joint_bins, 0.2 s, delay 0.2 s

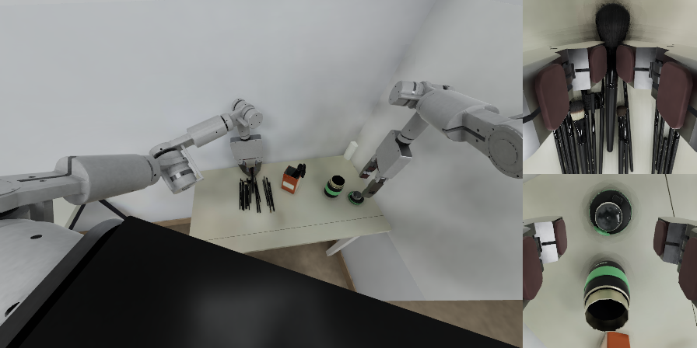R joints 3 103 59 20 -147 -76 -91, 646 -325 131, -1 0 -100, -100 -1 1, 101. L joints -138 -92 136 -55 -32 89 -60, 640 261 11, 3 -5 -100, 35 -93 6, 23. Torso joints 342. Base. Head 18 53. Camera 59 19 833, 57 18 -80, 30 -96 -1

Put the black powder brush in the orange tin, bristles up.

128 128 128 128 128 128 128 255 128 128 128 129 128 127 128 38 128 128 128 128 128 128
